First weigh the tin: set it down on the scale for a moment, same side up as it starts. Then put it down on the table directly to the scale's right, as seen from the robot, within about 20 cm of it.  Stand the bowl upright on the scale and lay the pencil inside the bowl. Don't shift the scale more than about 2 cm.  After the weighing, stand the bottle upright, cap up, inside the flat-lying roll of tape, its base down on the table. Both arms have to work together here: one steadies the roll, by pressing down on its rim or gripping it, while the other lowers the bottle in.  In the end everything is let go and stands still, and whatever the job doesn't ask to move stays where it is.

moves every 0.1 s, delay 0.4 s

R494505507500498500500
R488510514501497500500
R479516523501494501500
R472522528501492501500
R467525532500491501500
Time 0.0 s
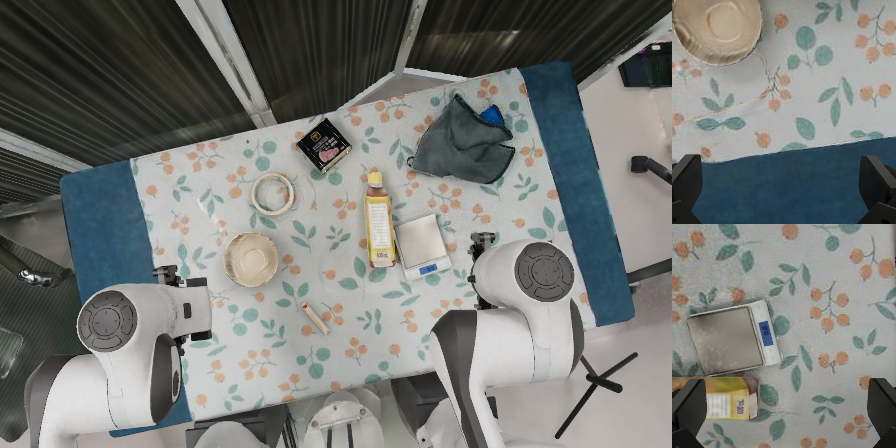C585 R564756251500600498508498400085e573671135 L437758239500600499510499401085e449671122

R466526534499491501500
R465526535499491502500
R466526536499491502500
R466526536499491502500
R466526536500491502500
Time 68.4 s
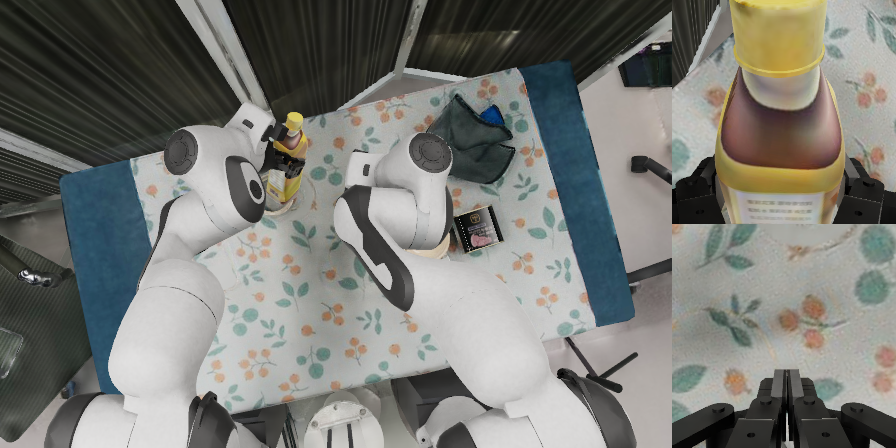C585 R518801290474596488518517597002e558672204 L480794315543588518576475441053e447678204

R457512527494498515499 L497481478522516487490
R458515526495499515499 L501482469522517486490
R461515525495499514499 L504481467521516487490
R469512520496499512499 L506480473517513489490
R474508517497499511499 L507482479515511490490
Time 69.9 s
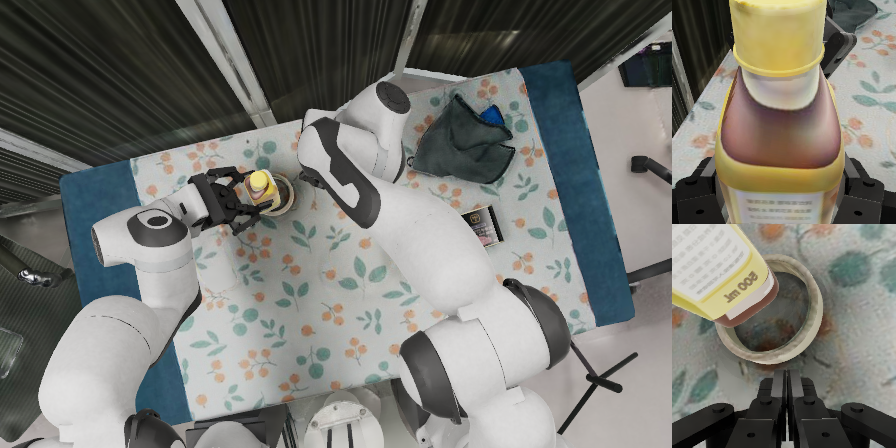C585 R488812306452584476509532594002e551691229 L468795297575555536545499410053e434674196

R498496501 L508488512503503494490
R499498500 L507487513503502494490
L507486513504502494490
L507486513504502494490
L507487513503502495490
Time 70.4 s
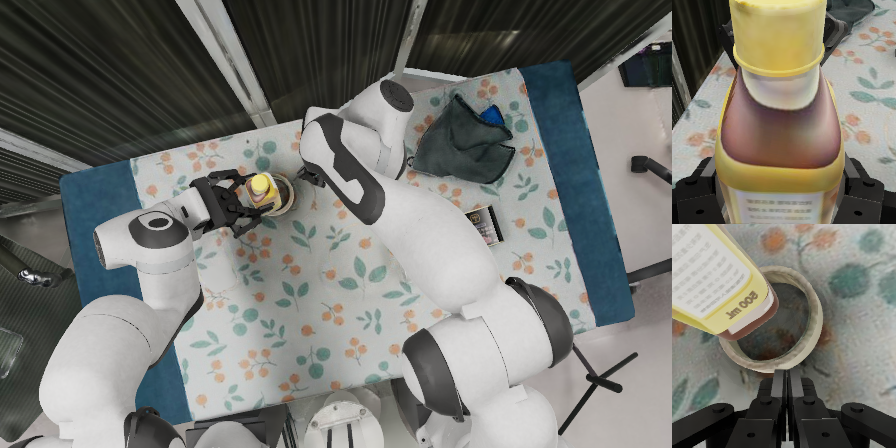C585 R487810307449582476508532594002e552691229 L469797296575555536544499410053e434674197

L505490511502502496490
L503495508
L502499503
L501502500
L500502498
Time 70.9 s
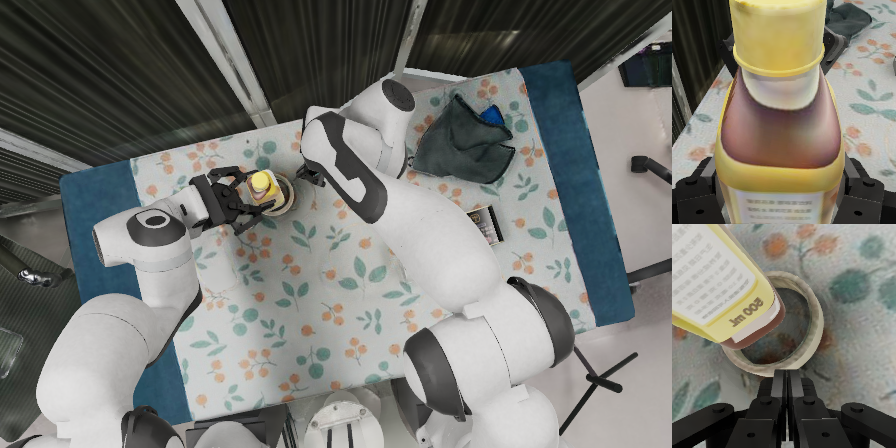C585 R487810307448582476507533594002e552691229 L470794298578551537543500410053e433674197

L500501497
L500500498
L499499498
hold
hold
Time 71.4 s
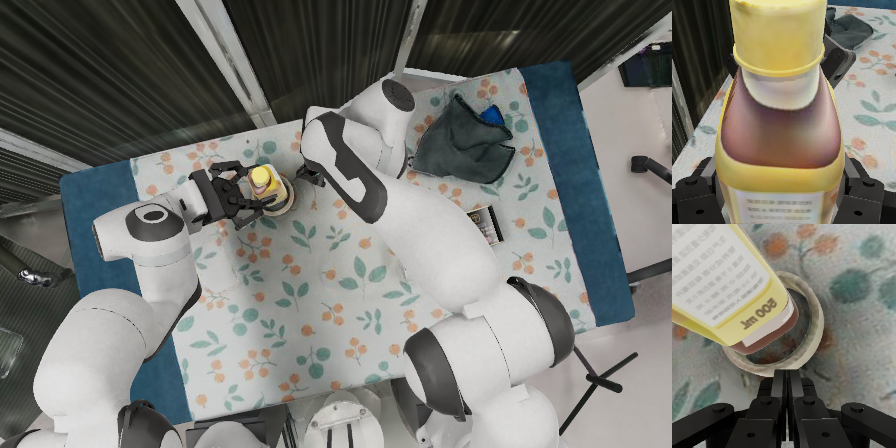C585 R487810307448582476507533594002e552691229 L471793300579549537542500409053e432675198

hold
hold
hold
R495507497
R490514495
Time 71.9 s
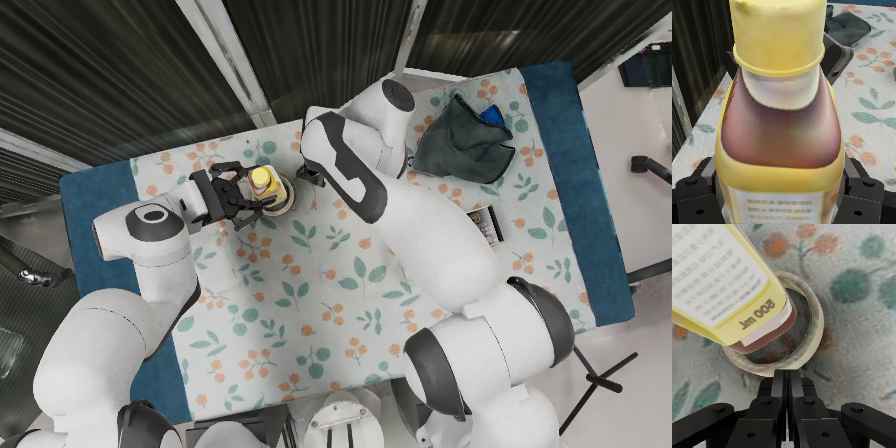C585 R487810307448582476507533594002e552692229 L470794299579550536541500409053e432675198

R484520492
R481523492
R483519494
R488515497
R492511499
R494508502
R495506502
R495505503
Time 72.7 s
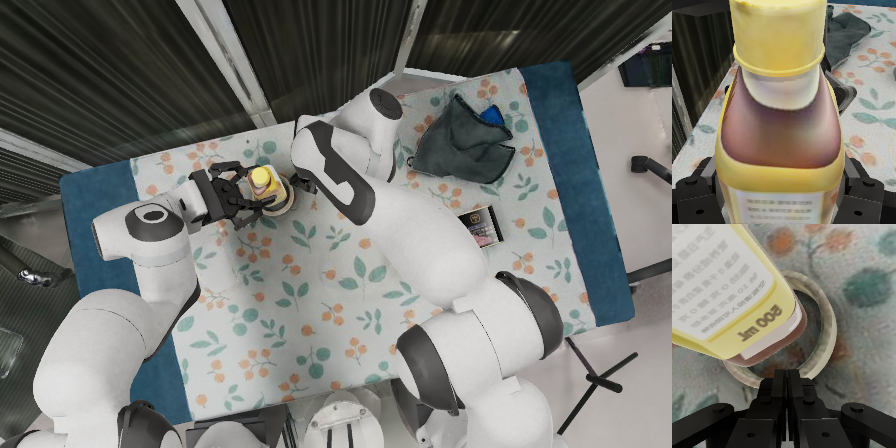C585 R482816304449582474506534594002e550694231 L470793299579550536542500409053e432675198

R495505503
R495506503
R495506503
R495505503
R496503504
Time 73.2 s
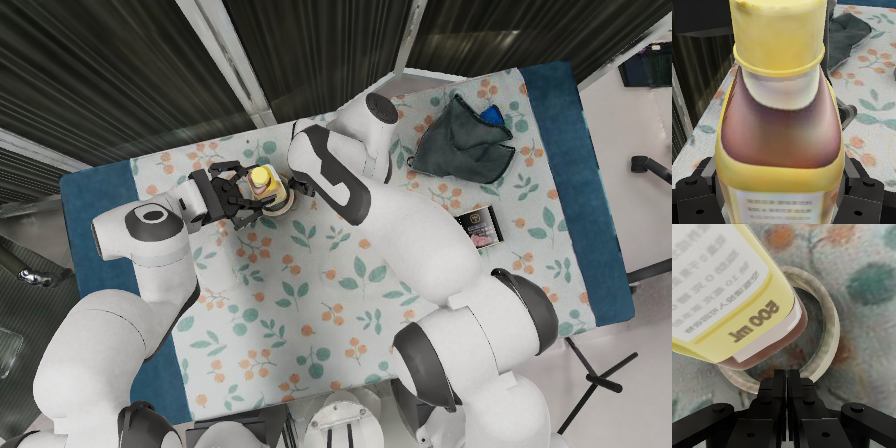C585 R482819303449582474507534594002e549696232 L470793300579550536542500409053e432675198

R496502504
R496501504
R496500503
R497500502
R498502502
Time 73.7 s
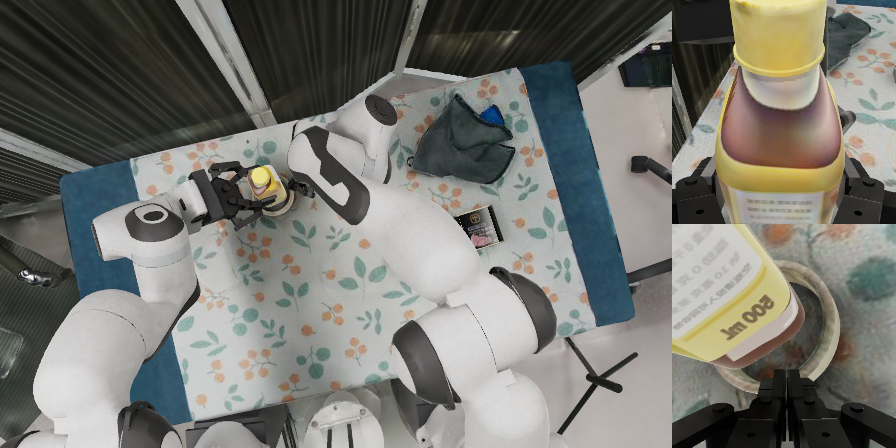C585 R481821303449582474507534594002e549696232 L470793299579550536542499409053e432675198

R500504502
R500506501
R500506501
R500506501
R500506501
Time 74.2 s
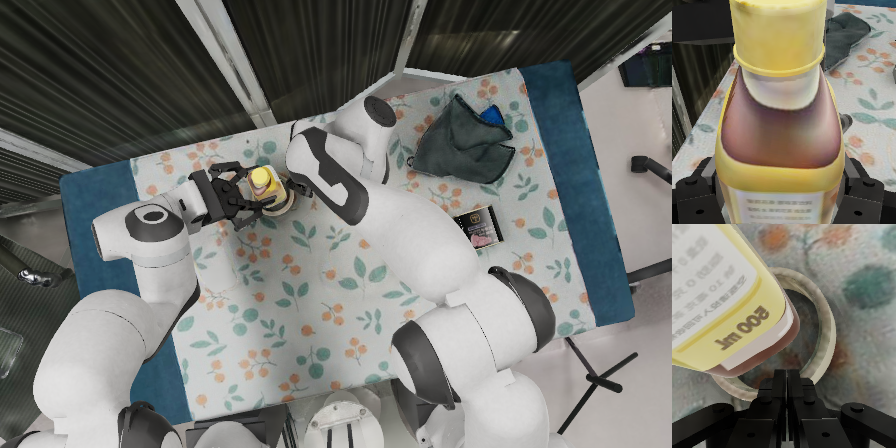C585 R480821304448582476507532594002e548697232 L470793299579550536542499409053e432675198

R500505501
R500505501
R500505501
R500505501
R500505501
R500505501
R500505501
R500505501
R500505501
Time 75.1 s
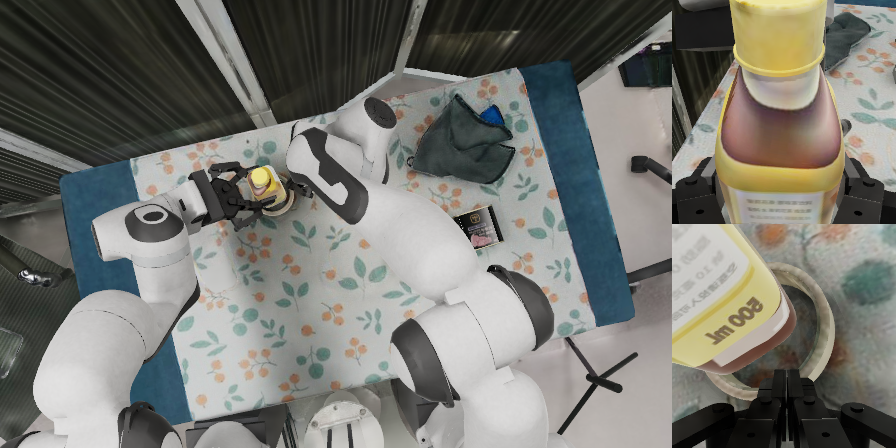C585 R481823303448582476507532594002e548697233 L470793299579550536542499409053e432675198

R500505501
R500505501
R500505501
R500505501
R500505501 L500503499
R500505501 L499506499
R500505501 L499510499
R500505501 L500514499
R500505501 L500517501
R500505501 L501520502
R500505501 L501518504
R500505501 L501518505
R500505501 L500517506
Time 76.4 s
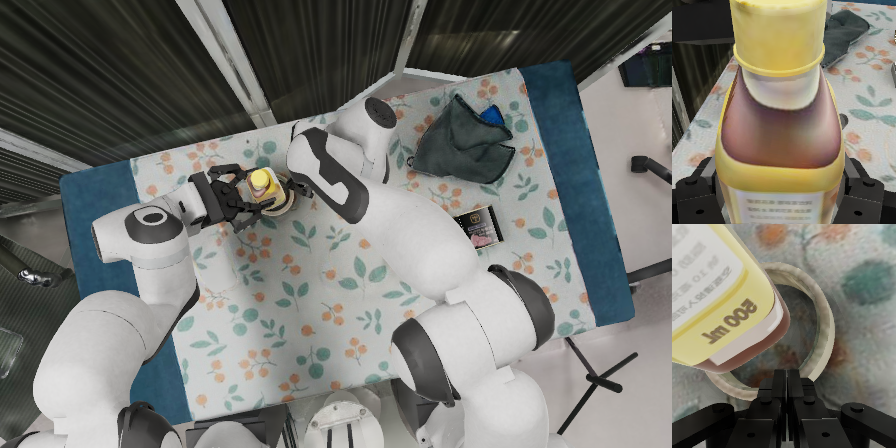C585 R481823304448582476507532594002e549697233 L470794298579550536542499409053e432675198

R500505501 L500516508
R500505501 L500517509
R500505501 L500520509
R500505501 L500521509
R500505501 L500521509
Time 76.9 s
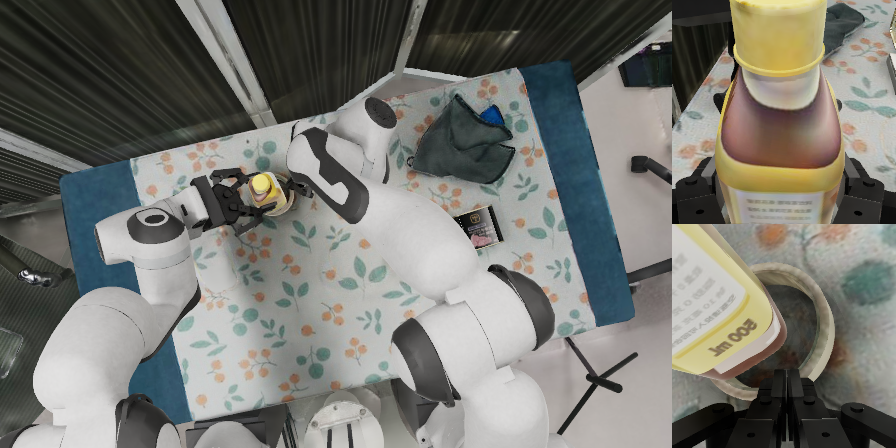C585 R480823304448582476507532594002e549697233 L470798297579550535541498409053e431676200

R500505501 L500521509
R500505501 L500521509
R500505501 L500521509
R500505501 L500520508
R500505501 L499520508
R500505501 L499517505
R500505501 L500509502
R500505501 L500500500500500500490
R500505501 L500500500
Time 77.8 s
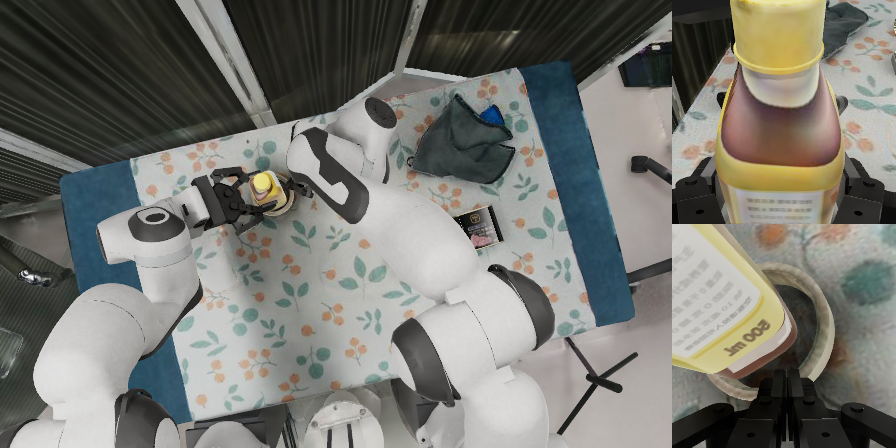C585 R480823304448582476507532594002e549697233 L470800298579549536541500409053e430677201

R500505501
R500505501
R500505501 L500500499500500500532
R500505501 L500500499500500500532
R500505501 L500500499500500500532
R500505501 L500500498499500500525
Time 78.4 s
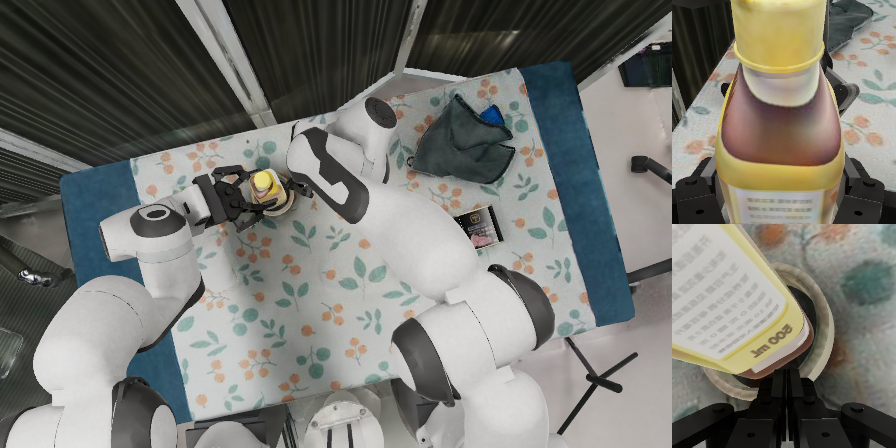C585 R480823304448582476507532594002e549697233 L470803299580549536541500409053e429680204

R500505501 L500499498499500500517
R500505501 L500499497499500500509
R500505501 L500499498
R500505501 L500499497
R500505501 L500499497
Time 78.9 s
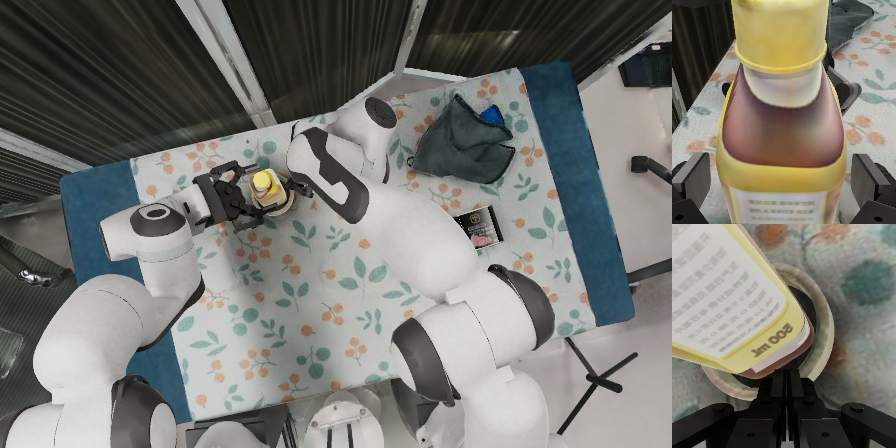C585 R480823304448582476507532594002e549697233 L470803300580549536541501409080e429680205

R500505501 L500499498
R500505501 L500499497
R500505501 L500499497
R500505501 L500499497
R500505501 L500499497
R500505501 L500499498
R500498501 L500498498
R500491501 L500498498
R503484502 L493494496
R506476503 L487490493
R514467505 L479486490
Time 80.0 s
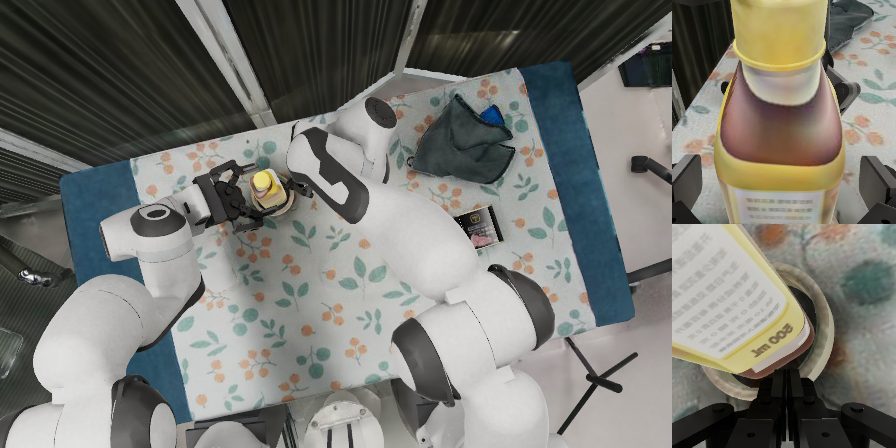C585 R480823304448582476507532594002e549697233 L470803299580549536541500409085e429680204

R520461505 L476482487
R521461502 L479483488
R521464500 L481484488
R519470497498499498499 L485486489
R517476494497498497499 L487488490
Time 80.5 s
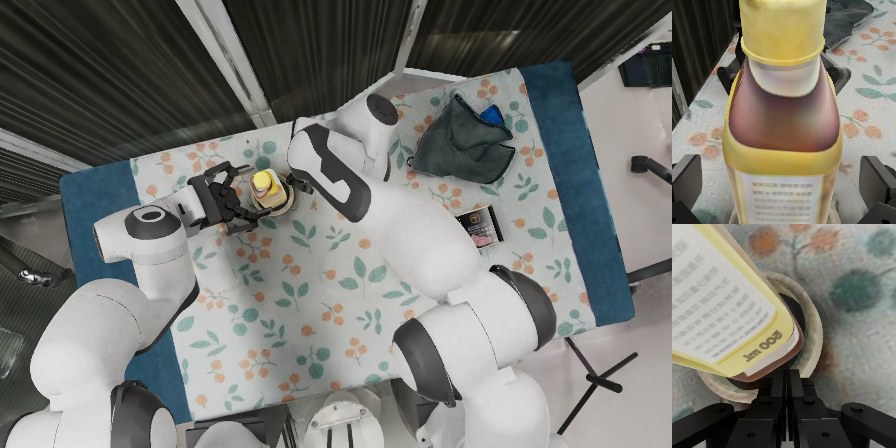C585 R481820306447582478508531595002e549697233 L467801298579550536541500409085e429678203

R515479493497498497499 L489489491
R514482492497498496499 L492491492
R512485492498499496499 L493492493
R510486492498499496499 L493492494
R510487491497499497499 L493492494
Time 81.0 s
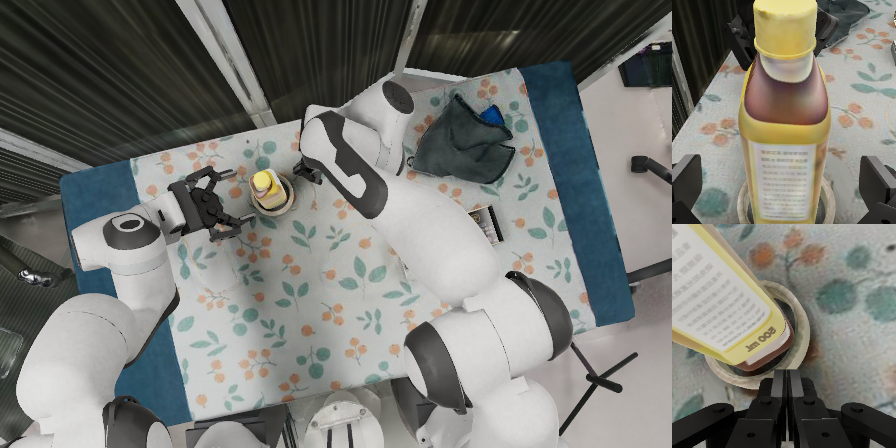C585 R485812309445581478507531595002e552693231 L459797295579550536542500409085e429676198

R510488491497499497499 L492492494
R510488491497499497499 L493493495
R508489493498500497499 L496494496
R506491494 L498495497
R504496494 L500496497
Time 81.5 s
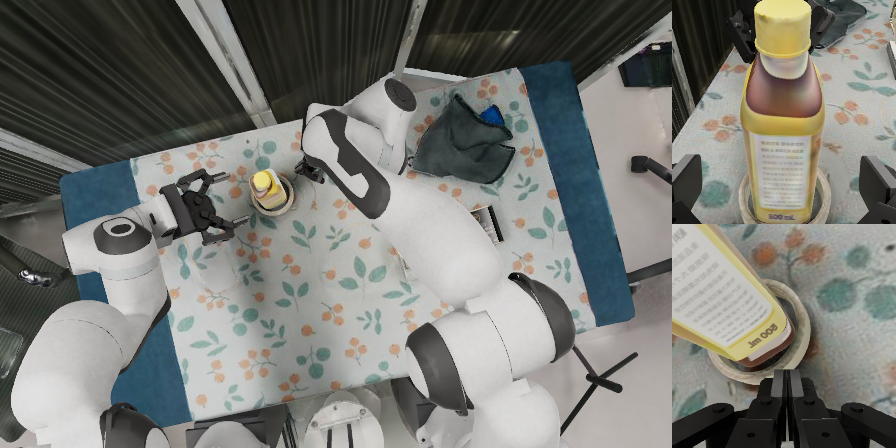C585 R486810309445581478507531595002e553693230 L456795293579550536541500409085e429674196

R502500494 L500497498
R501503496 L500497498
R500503498 L499498498
R499502500 L499498499
R499501502
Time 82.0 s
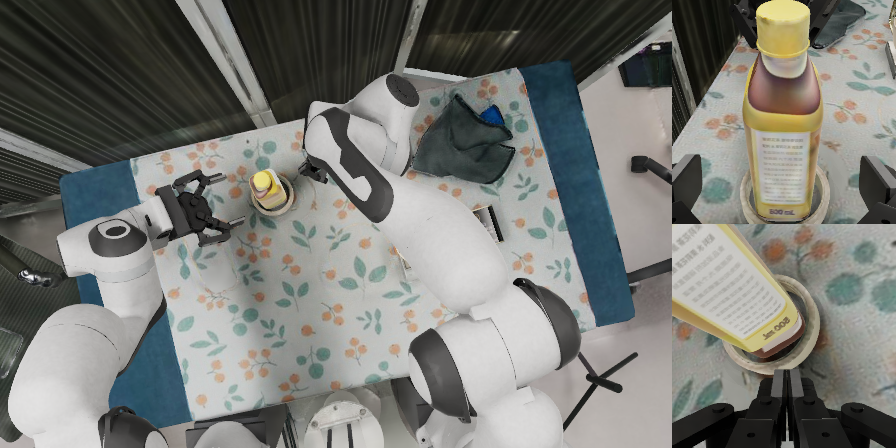C585 R488807308447582476507533594002e554690229 L455794293579550536541500409085e429674195

R499500503
R499500503
R499500503
R499500503
R499500503
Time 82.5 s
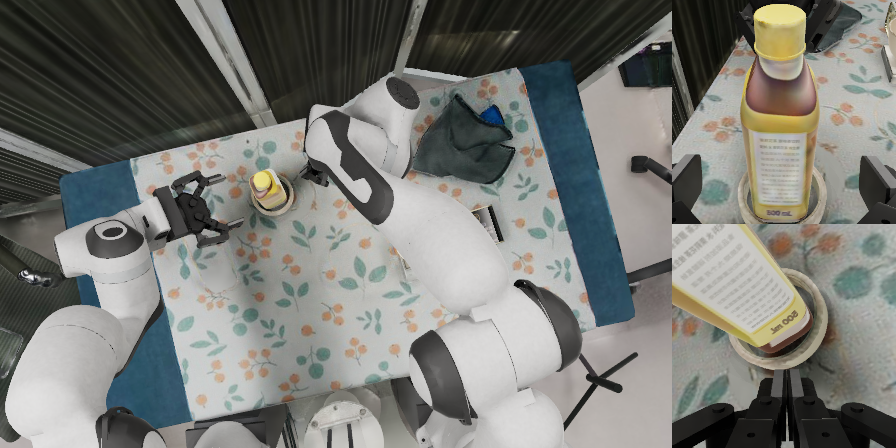C585 R489807307448582475507534594002e554690228 L455793292580549536541500409085e429674195

R499500502
R499501502
hold
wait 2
R502496502500500500540
R505492503500500500540
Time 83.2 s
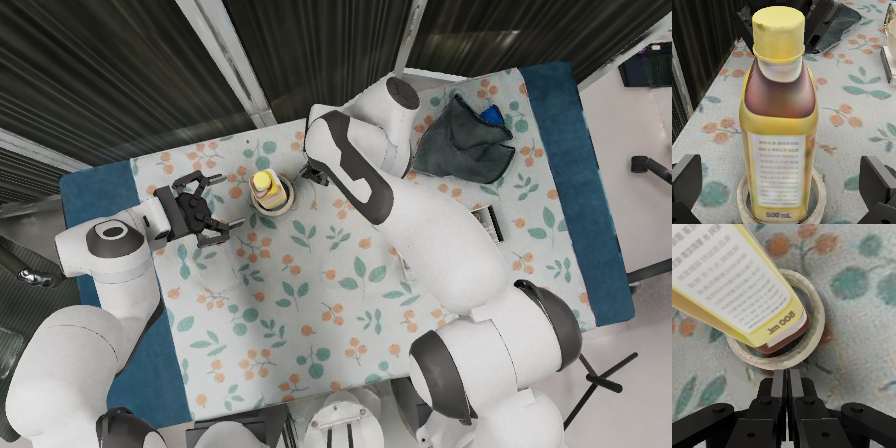C585 R489807307448582476508533594002e554690228 L455793292580549536541500409085e429674194

R507488505500500500540
R509484505500499500540
R509483504499499500540
R509483502498499501540
R507488500498499501540
R506492499498499501537
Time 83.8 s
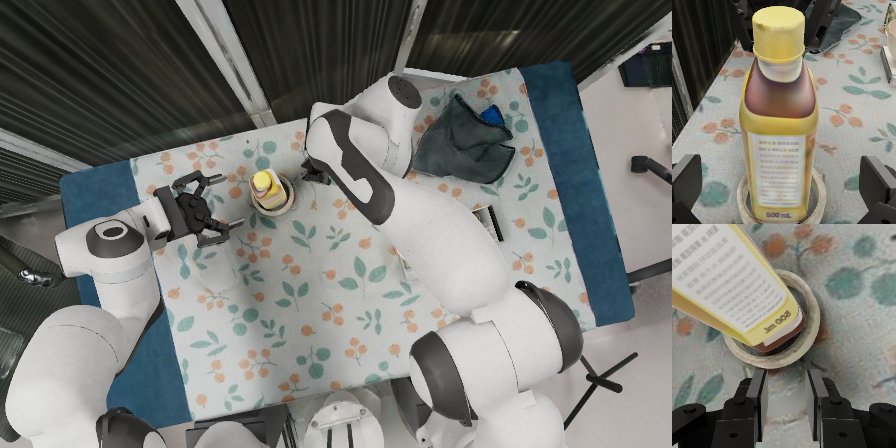C585 R490806308448582477508532595026e554689228 L455793292580549536541500409085e429674194

R504496497497499500529
R503497496497499500520
R502498497497499500512
R502497497
R502497498
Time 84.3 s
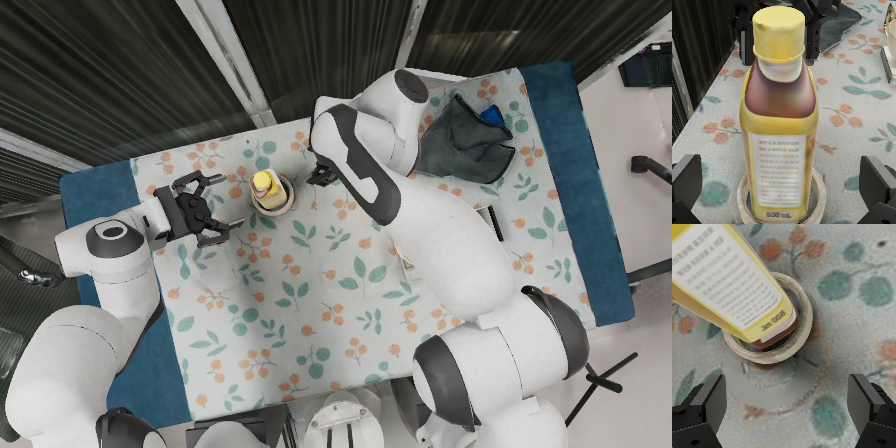C585 R491802310448583478508530595069e555688227 L455793292580549536541500409085e429674194

R501498500
hold
hold
hold
R498501500
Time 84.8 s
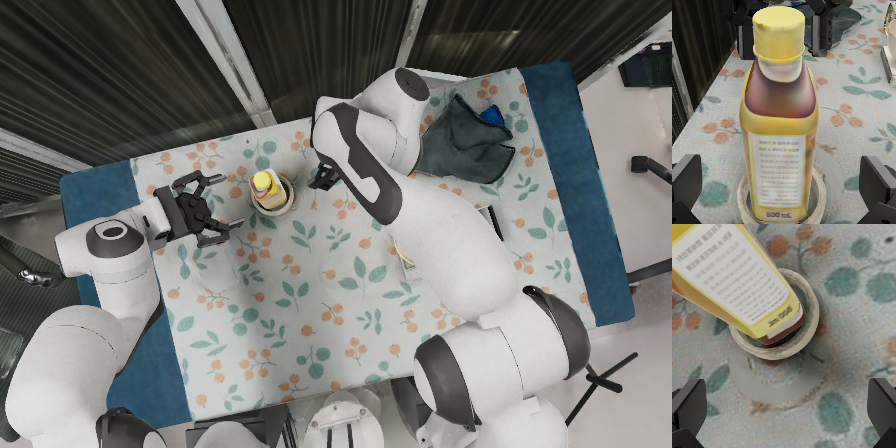C585 R492802309448582476507532594085e555688227 L455793292580549536541500409085e429674194

hold
hold
hold
hold
hold
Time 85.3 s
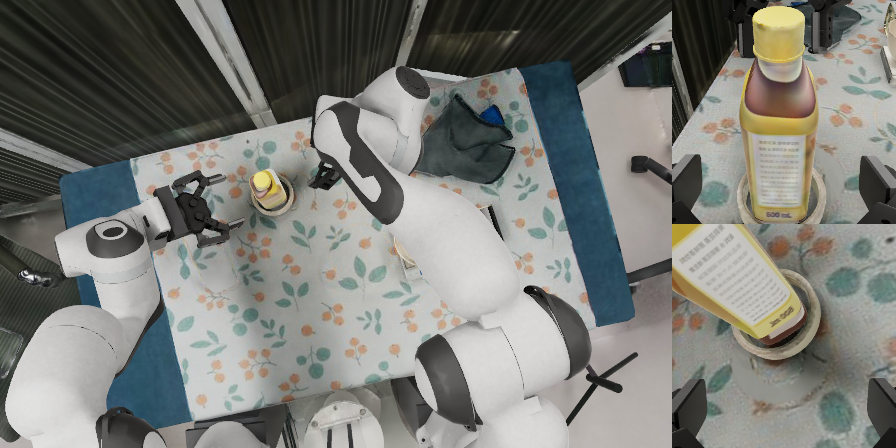C585 R492801309448582475507533594085e555688227 L455793292580549536541500409085e429674194

hold
hold
hold
hold
hold
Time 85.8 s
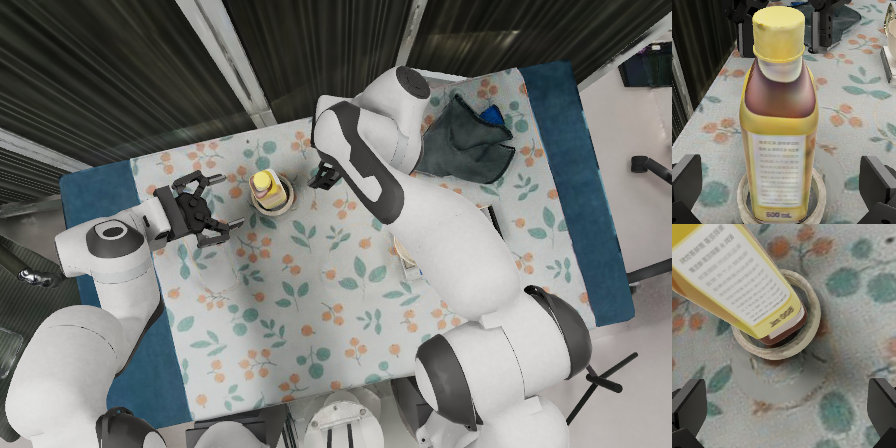C585 R492801309448582475507533594085e555688227 L455793292580549536541500409085e429674194

hold
hold
hold
hold
hold
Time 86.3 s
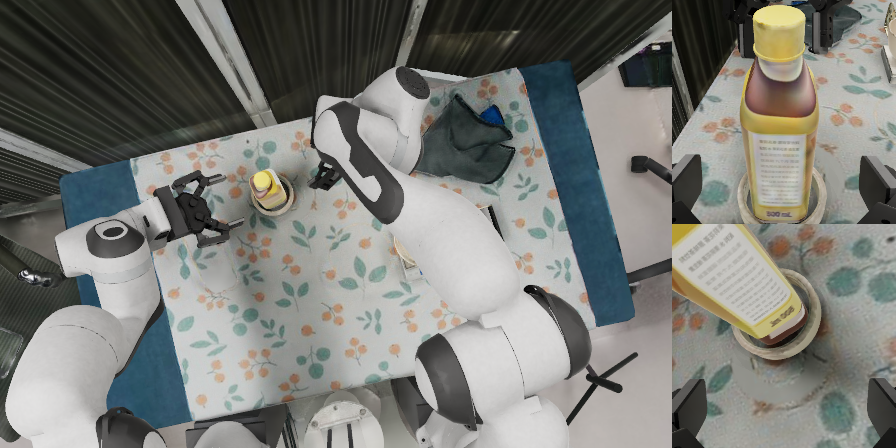C585 R492801309448582475507533594085e555688227 L455793292580549536541500409085e429674194

hold
hold
hold
hold
hold
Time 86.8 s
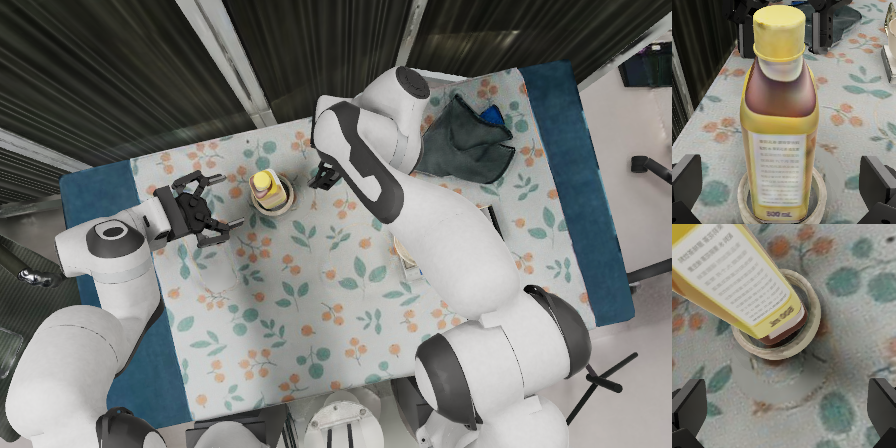C585 R492801309448582475507533594085e555688227 L455793292580549536541500409085e429674194

done
